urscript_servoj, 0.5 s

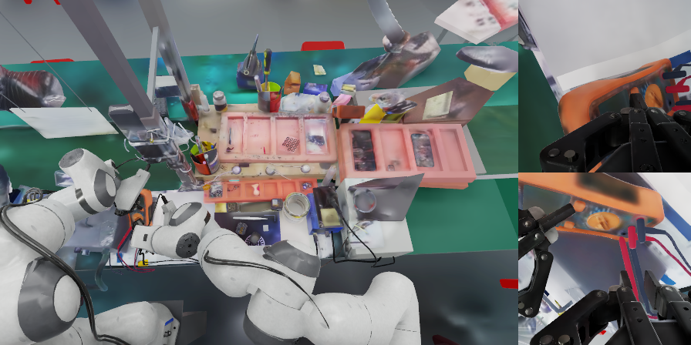R joints -100 -49 154 -94 -60 202 10, 294 401 114, 24 70 -67, -71 -34 -62, 20. L joints 17 -3 -6 -149 -12 137 -50, 394 409 114, -11 -15 -98, -93 36 5, 0. Camera 75 -38 1141, 40 0 -92, -3 -100 -1
servoj([-1.7386, -0.8514, 2.6815, -1.6419, -1.0469, 3.5280, 0.1802]) # right
rq_move(196) # right
servoj([0.2993, -0.0565, -0.1040, -2.5941, -0.2028, 2.3990, -0.8645]) # left
rq_move(255) # left

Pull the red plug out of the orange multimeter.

servoj([-1.5962, -1.0384, 2.5121, -1.5915, -0.7071, 3.6130, 0.1080]) # right
rq_move(193) # right
servoj([0.2946, -0.0245, -0.1081, -2.6145, -0.2185, 2.4688, -0.8580]) # left
